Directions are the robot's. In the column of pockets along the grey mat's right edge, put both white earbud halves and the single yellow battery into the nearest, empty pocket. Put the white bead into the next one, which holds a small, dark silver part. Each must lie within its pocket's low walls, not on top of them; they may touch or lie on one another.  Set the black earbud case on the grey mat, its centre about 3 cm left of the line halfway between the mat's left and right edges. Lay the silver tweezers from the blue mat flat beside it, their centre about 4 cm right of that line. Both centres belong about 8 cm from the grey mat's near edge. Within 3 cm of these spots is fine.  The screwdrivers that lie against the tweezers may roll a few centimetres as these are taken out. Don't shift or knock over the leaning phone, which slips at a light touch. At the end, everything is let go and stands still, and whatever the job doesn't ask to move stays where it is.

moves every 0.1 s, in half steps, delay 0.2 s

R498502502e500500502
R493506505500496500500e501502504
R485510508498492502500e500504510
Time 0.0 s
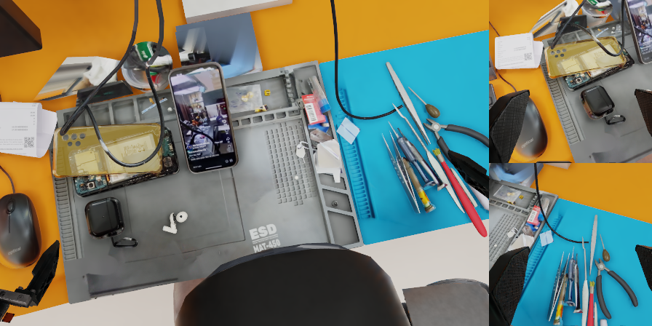C581 R567631279454555570585503553082e579626214 L433635252518559579598496480082e447630189

R474516512498486502500e501508518
R467522517496484501500e502510523
R457528517494478501500e501510529
R448532518494474499500e503510533
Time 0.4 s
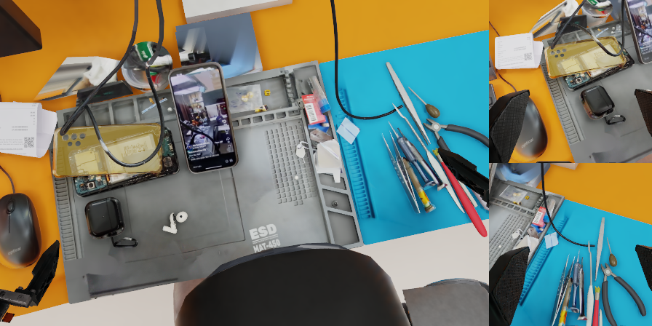C581 R564633281450555567582505558082e579627216 L433635252518559579598496480082e447630189

R442538519492470497500e500510536
R435540515493468495500e499510540
R429542513493464493500e499510542
R424544508493462491500e497510544
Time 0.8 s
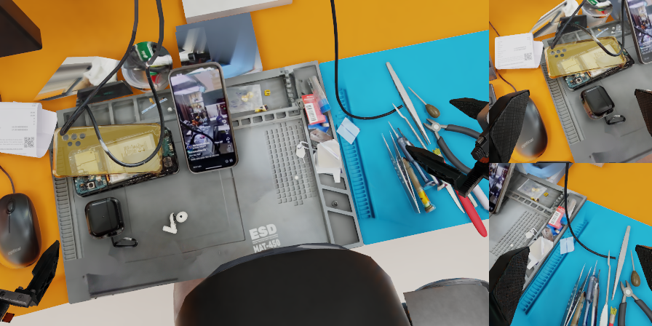C581 R554638284440557555571508570082e579629222 L433635252518559579598496480082e447630189

R422544503494458489500e496508548
R421546497494456487500e494506548
R424546491496456485500e494504546
R428546484499454482500e492502545
